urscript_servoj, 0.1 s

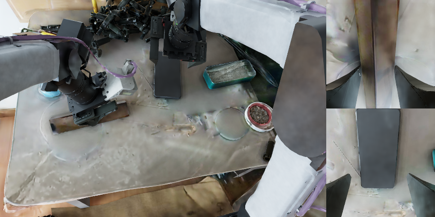R joints 9 112 85 -38 8 20, 434 -174 81, 44 -8 -90, -22 -97 -2, 87. L joints -23 116 77 -41 19 60, 346 54 17, 2 -36 -93, -100 -9 2, 50. Camera 60 1 563, 43 -21 -88, -23 -97 12
servoj([0.1593, 1.9533, 1.4762, -0.6553, 0.1440, 0.3541]) # right
rq_move(0) # right
servoj([-0.4056, 2.0296, 1.3470, -0.7220, 0.3309, 1.0426]) # left
rq_move(108) # left

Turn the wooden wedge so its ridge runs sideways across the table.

servoj([0.1709, 1.9972, 1.4487, -0.6030, 0.1652, 0.3795]) # right
servoj([-0.3903, 2.0482, 1.3795, -0.7279, 0.3906, 1.1141]) # left
rq_move(144) # left
